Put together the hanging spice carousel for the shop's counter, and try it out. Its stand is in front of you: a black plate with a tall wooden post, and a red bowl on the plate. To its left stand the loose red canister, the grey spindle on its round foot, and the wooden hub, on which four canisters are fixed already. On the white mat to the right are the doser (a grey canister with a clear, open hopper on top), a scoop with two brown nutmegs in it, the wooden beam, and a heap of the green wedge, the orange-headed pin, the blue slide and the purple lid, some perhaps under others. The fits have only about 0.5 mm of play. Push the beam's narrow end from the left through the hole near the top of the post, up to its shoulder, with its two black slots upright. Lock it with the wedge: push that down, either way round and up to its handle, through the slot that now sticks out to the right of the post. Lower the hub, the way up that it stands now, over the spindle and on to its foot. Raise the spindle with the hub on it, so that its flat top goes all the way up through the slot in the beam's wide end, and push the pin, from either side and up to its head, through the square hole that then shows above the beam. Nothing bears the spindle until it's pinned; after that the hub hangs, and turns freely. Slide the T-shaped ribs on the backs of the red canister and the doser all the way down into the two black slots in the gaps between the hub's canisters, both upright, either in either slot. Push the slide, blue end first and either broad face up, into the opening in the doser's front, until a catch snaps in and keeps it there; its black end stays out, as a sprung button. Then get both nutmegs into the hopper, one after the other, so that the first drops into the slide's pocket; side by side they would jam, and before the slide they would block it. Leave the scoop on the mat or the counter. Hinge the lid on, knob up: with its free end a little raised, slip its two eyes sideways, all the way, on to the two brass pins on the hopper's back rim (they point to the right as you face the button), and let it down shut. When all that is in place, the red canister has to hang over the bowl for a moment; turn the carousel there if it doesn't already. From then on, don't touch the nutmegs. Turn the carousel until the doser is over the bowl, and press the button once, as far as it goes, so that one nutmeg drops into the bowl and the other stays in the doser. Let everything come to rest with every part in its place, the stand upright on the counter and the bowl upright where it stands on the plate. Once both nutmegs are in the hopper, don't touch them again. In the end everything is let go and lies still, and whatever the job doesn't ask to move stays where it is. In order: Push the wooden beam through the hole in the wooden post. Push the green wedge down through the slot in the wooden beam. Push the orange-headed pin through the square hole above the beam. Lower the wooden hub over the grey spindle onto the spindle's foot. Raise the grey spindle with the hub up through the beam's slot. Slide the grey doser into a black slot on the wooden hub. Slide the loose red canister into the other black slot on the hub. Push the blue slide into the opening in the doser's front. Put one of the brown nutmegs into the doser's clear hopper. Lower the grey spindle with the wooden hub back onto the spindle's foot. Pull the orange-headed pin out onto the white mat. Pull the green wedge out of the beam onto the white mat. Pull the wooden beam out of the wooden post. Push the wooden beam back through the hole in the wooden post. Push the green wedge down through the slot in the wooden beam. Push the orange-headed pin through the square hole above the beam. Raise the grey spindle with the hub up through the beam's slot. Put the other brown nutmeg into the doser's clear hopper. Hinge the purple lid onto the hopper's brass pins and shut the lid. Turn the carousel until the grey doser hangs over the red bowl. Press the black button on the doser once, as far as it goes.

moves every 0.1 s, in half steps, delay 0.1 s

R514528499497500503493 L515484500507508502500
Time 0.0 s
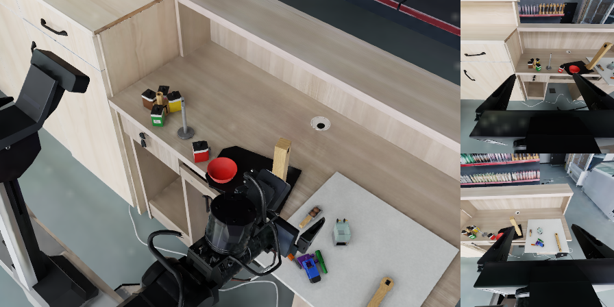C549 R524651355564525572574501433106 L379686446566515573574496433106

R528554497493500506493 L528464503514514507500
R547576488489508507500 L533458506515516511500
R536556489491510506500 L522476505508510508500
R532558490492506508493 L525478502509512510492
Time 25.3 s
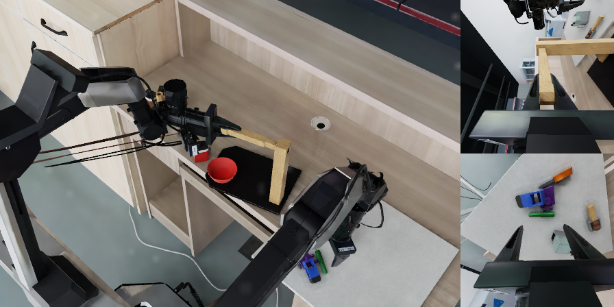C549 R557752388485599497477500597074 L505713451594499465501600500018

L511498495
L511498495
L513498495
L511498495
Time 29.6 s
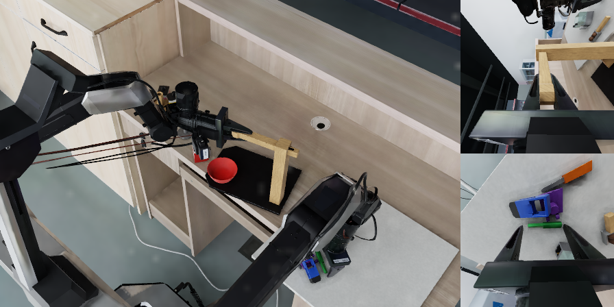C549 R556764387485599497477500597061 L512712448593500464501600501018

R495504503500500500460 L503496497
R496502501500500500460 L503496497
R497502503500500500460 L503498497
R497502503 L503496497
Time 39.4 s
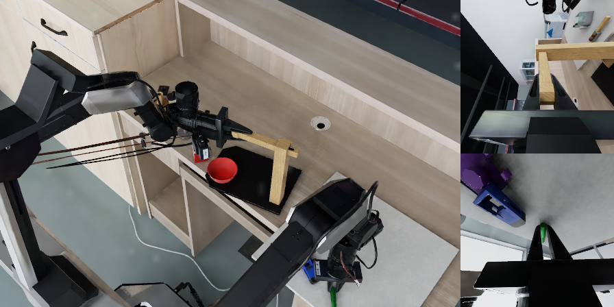C549 R560765369500599486600499494011 L512712448593500464500600501018

R499502496500500500489 L503496497
R499502496500500500489 L503498497
L503498497
L503496497
L503496497
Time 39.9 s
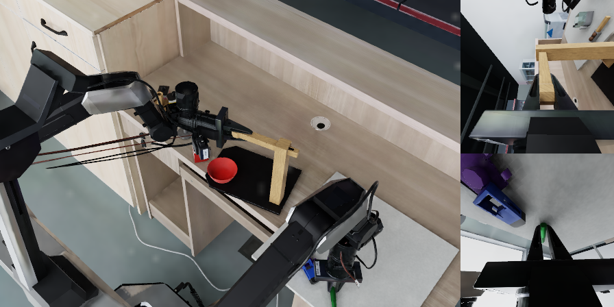C549 R560765369500599486600499494011 L512712448593500464500600501018

L503496497
L501498498
L503496497
L503498497
L503496497
R500474500 L501498498
R500446502 L503496497
R498428523512508491490 L503496497
R500420549526514479490 L503496497
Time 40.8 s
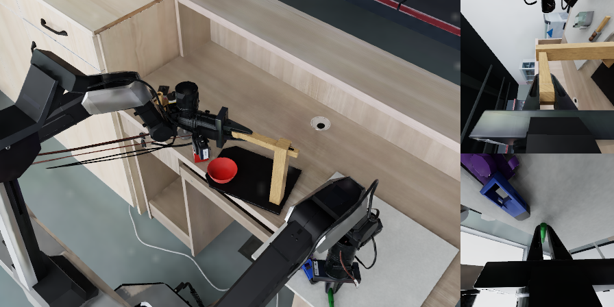C549 R558761368498599484600501493011 L512712448593500464500600501018

R494418559531516476490 L503498497
R489420563533516475490 L503498497
R489420563532516473490 L503496497
R488420561531516474490 L503496497
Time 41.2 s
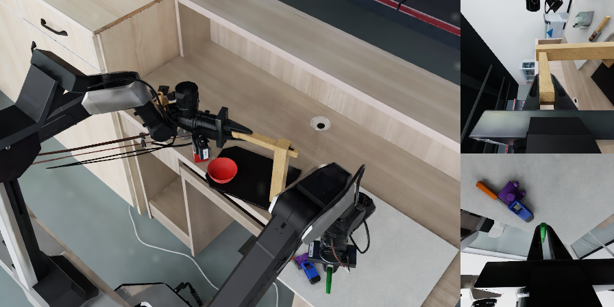C549 R556748378513599503596488476011 L512712448593500464500600501018

R488420561531516474490 L503496497
R488422561532516473490 L503496497
R486422561532516473490 L503496497
R484422560531516474490 L503498497
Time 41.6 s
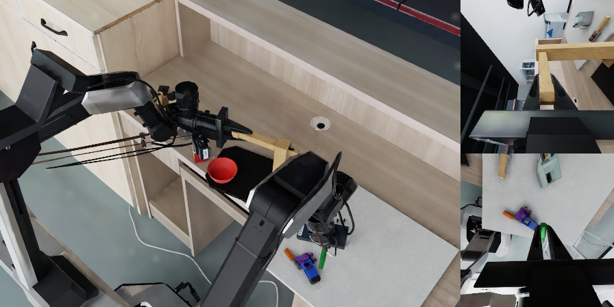C549 R554737388530594519589480460011 L512712448593500464500600501018

R483422562531516474490 L503498497
R483424562533514475490 L503496497
R482424560533514475490 L503496497
R482424558531516476490 L503496497
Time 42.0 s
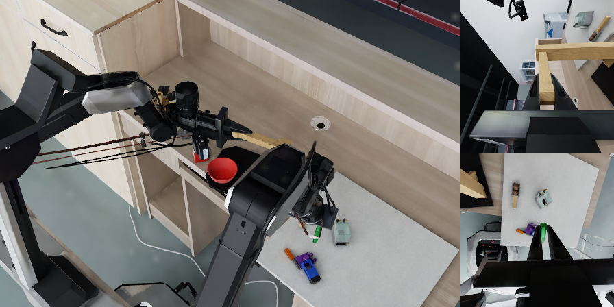C549 R551725398548582530579475444011 L512712448593500464500600501018

R480424559531516476490 L503496497
R478424561531516476490 L503498497
R478428561532514478490 L503498497
R479428563533514477490 L503496497
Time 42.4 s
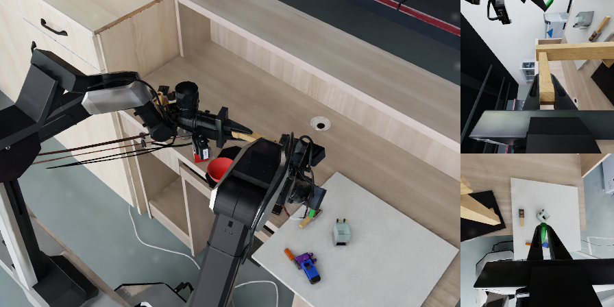C549 R548714407564567537566475429011 L512712448593500464500600501018

R480432561533516475490 L503496497
R479436563532516478490 L503496497
R477446564530516478490 L503496497
R476450562532516478490 L501498498
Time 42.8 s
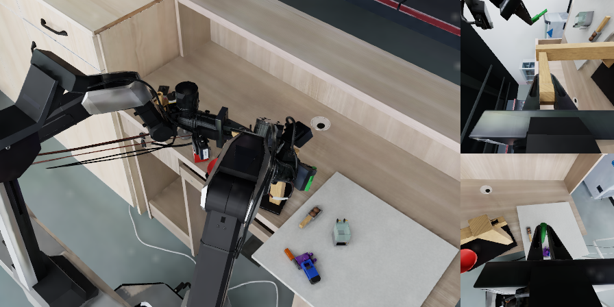C549 R546702417579548538552480417011 L512712448593500464500600501018

R476458562532516478490 L503496497
R477464557528516481490 L503498497
R484480541518508489490 L503498497
R484482537516506490490 L503496497
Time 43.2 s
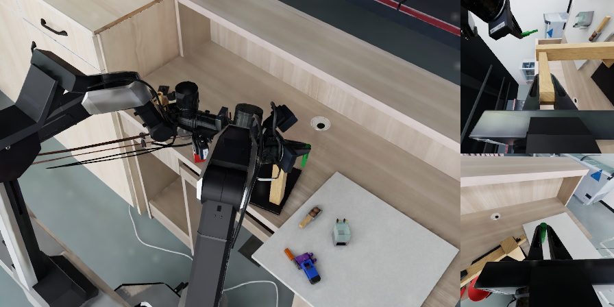C549 R542696426588531536541489410011 L512712448593500464500600501018

R489476532519510487490 L503496497
R486476534519510487490 L503496497
R488486528515506492490 L503498497
R489494523511504495490 L503498497
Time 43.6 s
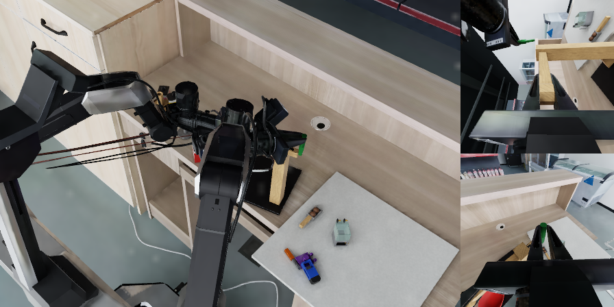C549 R541694431592521533535495406011 L512712448593500464500600501018

R490498517509504496490 L503496497
R490498517507504496490 L503496497
R490500517507502496490 L503498497
R491496515507502496490 L503496497
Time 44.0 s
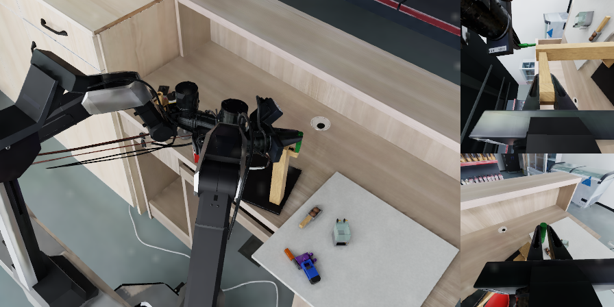C549 R539695433593517531532498405011 L512712448593500464500600501018

R493496512507502496490 L502496500
R493494512507502496490 L501498498
R496494509 L503498497
R496492507 L503498497
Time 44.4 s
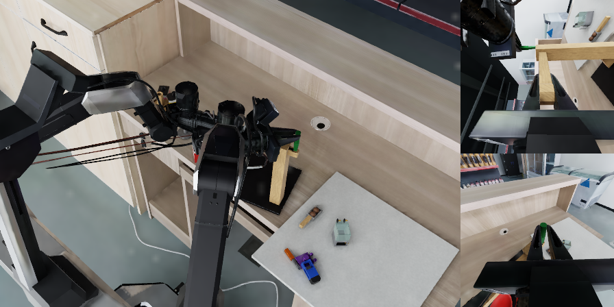C549 R538696434594515530531499405011 L512712448593500464500600501018

R497488505 L503496497
R499486504 L501498498
R499486504 L503496497
R499486504 L503498497
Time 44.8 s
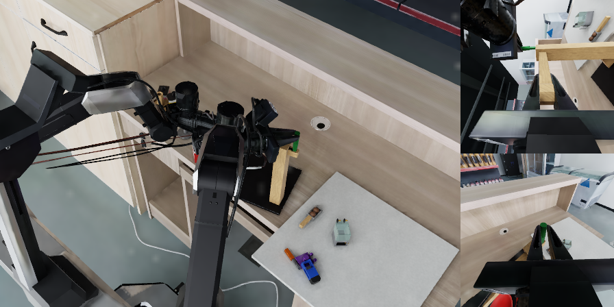C549 R538696434594514530531499405011 L512712448593500464500600501018

R499488504 L503496497
R499492502 L502496500
R500496500 L503496497
L503498497
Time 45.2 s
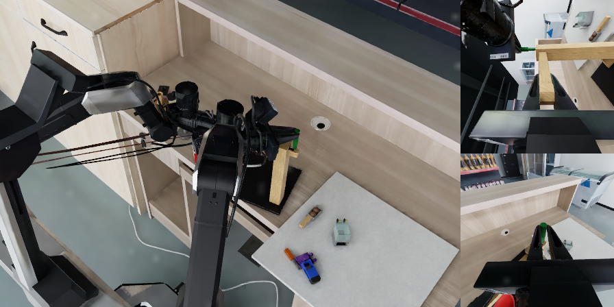C549 R538695435594514530530500405011 L512712448593500464500600501018

L503498497
R496502501 L503496497
R493506504 L503496497
R489510505500500502490 L503496497
R491510504 L503496497
R497512503 L503498497
R499510502 L503496497
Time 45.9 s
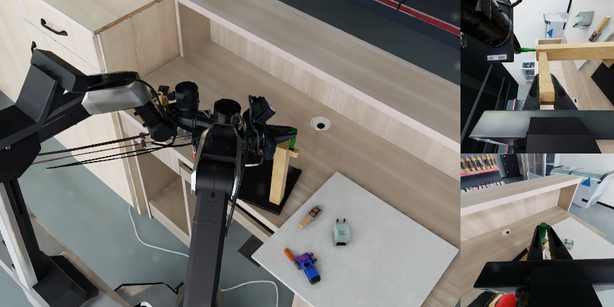C549 R537695435594514530531501405011 L512712448593500464500600501018

R500508502 L503496497
R500506500 L503498497
R500504500 L503496497
R500506500 L503496497
R500504500 L503496497
L503496497
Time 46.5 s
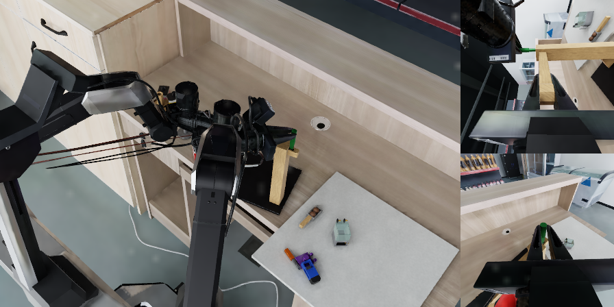C549 R536696435594514530531501405011 L512712448593500464500600501018

L503498497
L503496497
R500504500 L503496497
R500506500 L503496497
R500508500 L503496497
R500506498 L503496497
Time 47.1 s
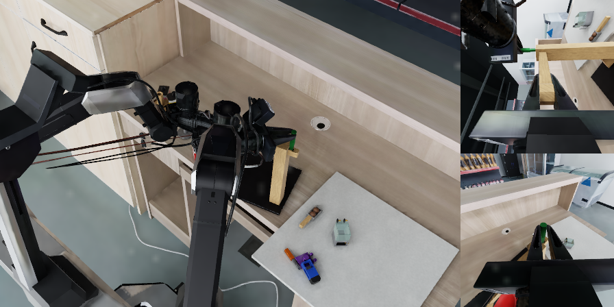C549 R536697436594515530531501405011 L512712448593500464500600501018

R501508498 L501498498
R502508500 L503496497
R502514500 L503498497
R502518500 L503496497
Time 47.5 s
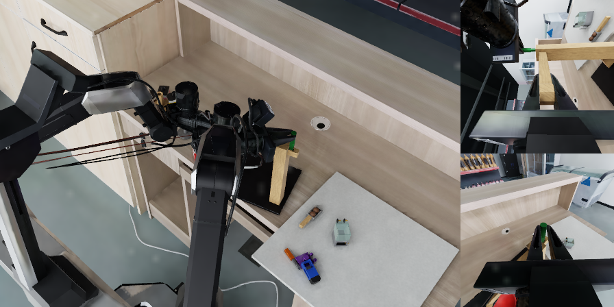C549 R536698435594514530530501405011 L512712448593500464500600501018

R502516500 L501496498
R502518500 L501498498
R502518500 L503498497
R502518500498498500490
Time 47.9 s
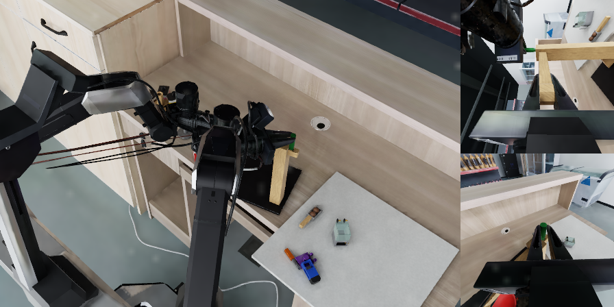C549 R536700435595514530530502404011 L512712448593500464500600501018

R502522500 L503496497
R502522500 L501496498
R502518500 L503496497
R502514500 L503498497
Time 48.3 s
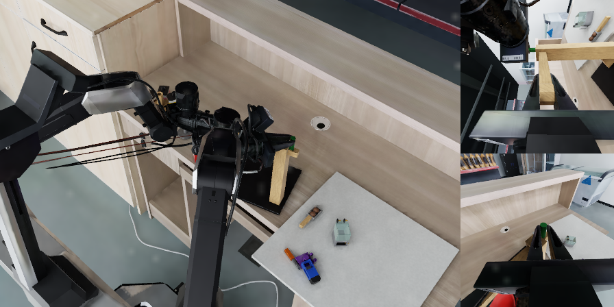C549 R536703436594514530530501405011 L512712448593500464500600501018

R502512500 L501498498
R502508500 L501498498
R502508500 L503496497
R502506500 L503498497
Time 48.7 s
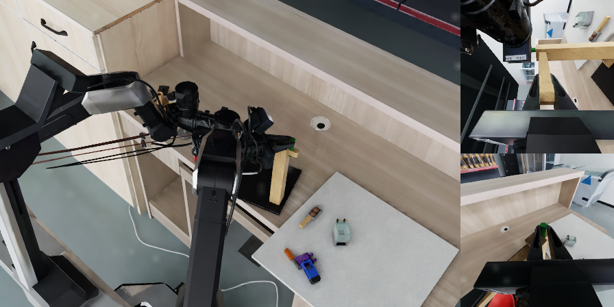C549 R536703436594514530530501405011 L512712448593500464500600501018

R502506500 L503496497
R502506500 L503496497
R502506500 L501496498
R502504500 L503498497
L503498497
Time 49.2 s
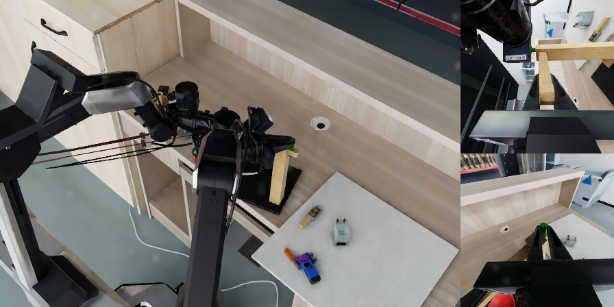C549 R536703436594514530530502405011 L512712448593500464500600501018

R502498501 L503496497
R502494501499502502490 L501496498
R502498501499500502490
R500502500
hold
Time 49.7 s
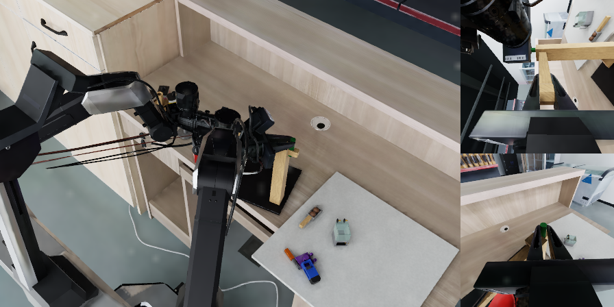C549 R537703436594515530530501405011 L512712448593500464500600501018

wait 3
R500504500498498500490
R500506498
R500506498
R500506498
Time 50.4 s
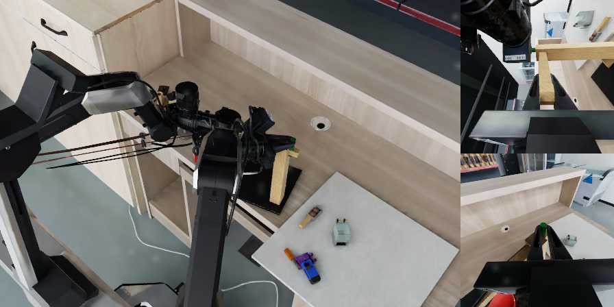C549 R537703436594515531531502405011 L512712448593500464500600501018

R500506498
R500506498
R500506498
R500506498
R500506498
R500506498
R500506498496498499517 L501500498498500500523
R500506498496498499517 L501500498498500500523
R500504498498502500514 L500500498498502500518
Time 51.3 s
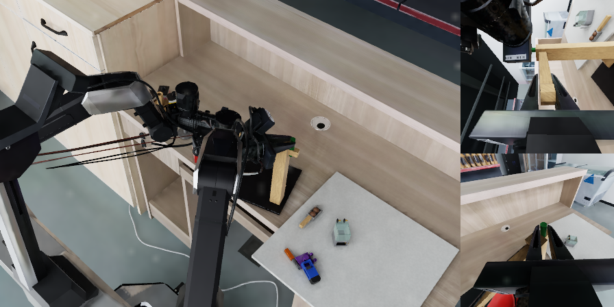C549 R537705436593516532532500405025 L513712447593500464501600501037

R500494500 L499500504
R500490500 L498500507
R500490500 L499500504
R498492500
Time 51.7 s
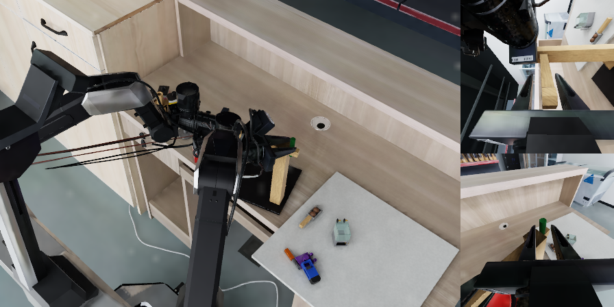C549 R537706435593517532532499405027 L513712447593500464501600500039

R485492498498500509500 L470502514
R472490495496500517500 L442502525500498502500
R463480493495498522500 L426506535
R468478498498496515500 L447502528499496502500
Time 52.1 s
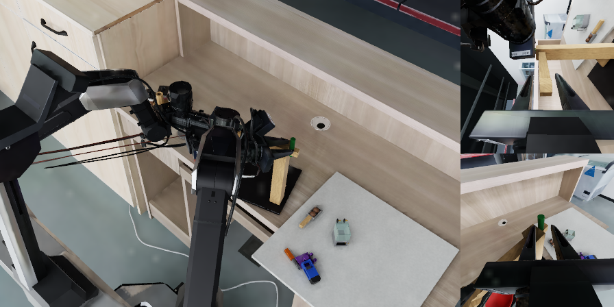C549 R533707434592527529531500405027 L504713450593500464500600500039

R466478488497500519500 L460506529486490510500
R457488478497506530500 L459510533476484518500
R459488461499512529500 L458510537474480521500
R467486452506518525500 L459506541474478519500
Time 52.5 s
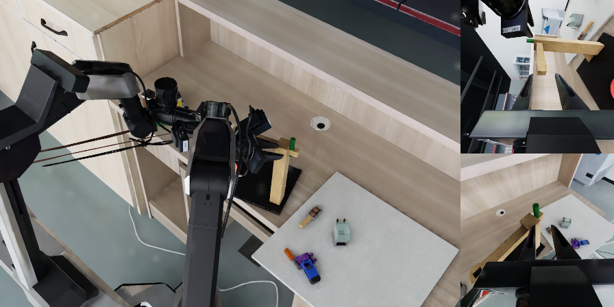C549 R527706428587543524525504403027 L497714456596506472490598486039

R477498448506522523500 L460508539473478517500
R481506449506524523500 L460510539474478519500
R489516455506524523500 L460510539472478519500
R494526460505524521500 L462508538471476517500
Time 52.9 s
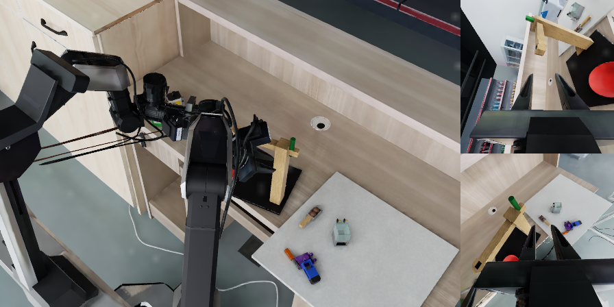C549 R523708418582556512506512401027 L490716463598513485482592465039

R501532465505524521500 L460510537473476515500
R506538466503524522500 L460512537473476515500
R510538467503524522500 L460510539473476515500
R511538468503524522500 L460508539473476515500
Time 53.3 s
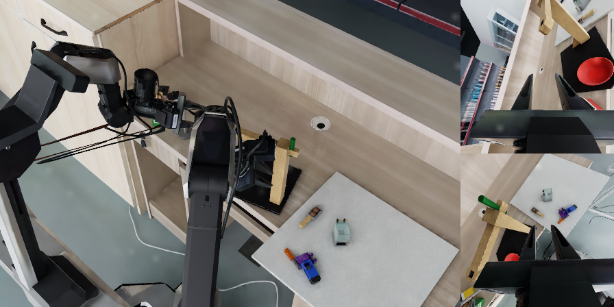C549 R523714411574568502487517402027 L483718471598521497481580444039

R511538468503524520500 L460508537474474513500
R510540467503524520500 L460510537474474513500
R511540468503524520500 L459512535472474513500
R510540467503524520500 L458510539474472513500
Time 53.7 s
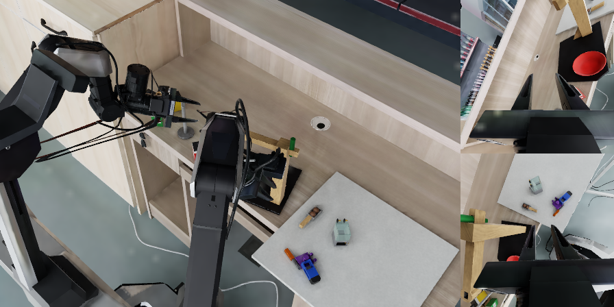C549 R524720406563578495469518407027 L475720478595531509486566426039

R510540467503524520500 L458508539476472510500
R510538467503524520500 L458508537474472511500
R511538468503522520500 L458510537474472511500
R509538469503522520500 L460508537476470510500
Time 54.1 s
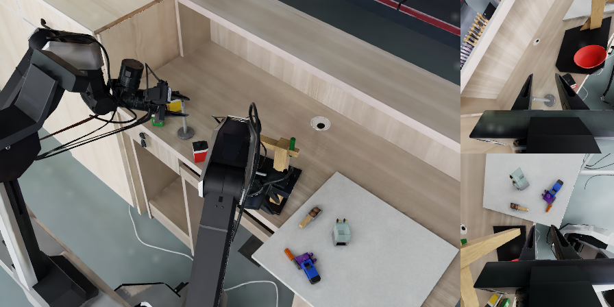C549 R526727401550586488453516413027 L468721485589540520497550413039

R511538470504522517500 L460508537477470508500
R512538472504522517500 L460508537477470508500
R512540474502520518500 L458508539477468508500
R515542478502520518500 L461504541477468506500
